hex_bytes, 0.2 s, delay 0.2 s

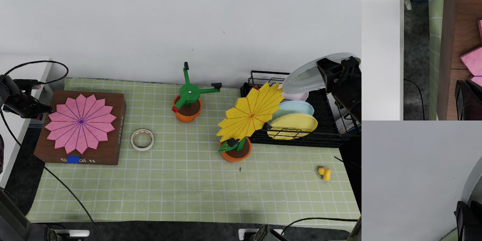R 353 374 357, -21 21 95, 48 88 -8, 4. L -441 754 400, 0 99 14, 100 0 1, 0. Camera 893, 7 88 47, 100 -8 0

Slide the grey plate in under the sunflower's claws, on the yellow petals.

62487A7FD76870678FFF6800800800800800800FFF
